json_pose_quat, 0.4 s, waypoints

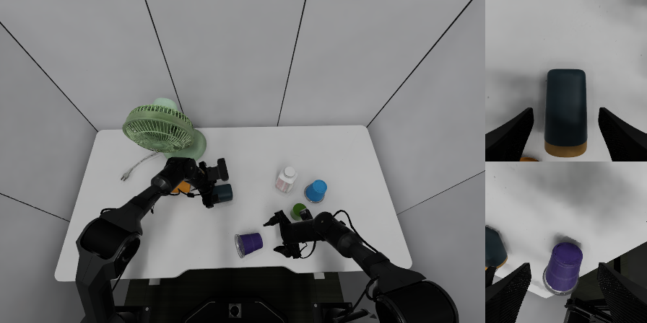R 239 -130 80, 7 54 -84, -87 -38 -32, 75. L 400 63 75, 7 -34 -94, -98 -21 0, 76. Camera 79 -19 885, 47 -2 -88, -1 -100 2
{"right": {"position": [0.239, -0.130, 0.080], "rotation": [0.262, -0.822, 0.493, 0.113], "gripper": 0.075}, "left": {"position": [0.400, 0.063, 0.075], "rotation": [0.111, 0.766, -0.618, 0.134], "gripper": 0.076}}

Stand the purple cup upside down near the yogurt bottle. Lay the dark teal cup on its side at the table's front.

{"right": {"position": [0.236, -0.088, 0.082], "rotation": [0.228, -0.729, 0.565, 0.312], "gripper": 0.076}, "left": {"position": [0.401, 0.068, 0.076], "rotation": [0.109, 0.763, -0.624, 0.128], "gripper": 0.075}}
